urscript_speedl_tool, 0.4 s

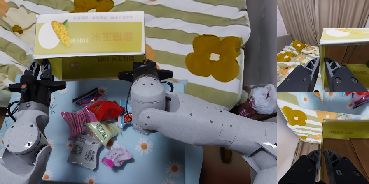R 18 727 363, -2 65 76, -100 0 -2, 8. L -277 686 344, -6 21 98, 100 1 6, 9. Camera 1037, 0 94 34, 100 0 0

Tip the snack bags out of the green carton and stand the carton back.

speedl(in_tool([-0.002, 0.002, -0.001, 0.00, 0.00, 0.00]), a=5) # right
rq_move(255) # right
speedl(in_tool([0.000, 0.000, 0.003, 0.00, 0.00, 0.00]), a=5) # left
rq_move(255) # left
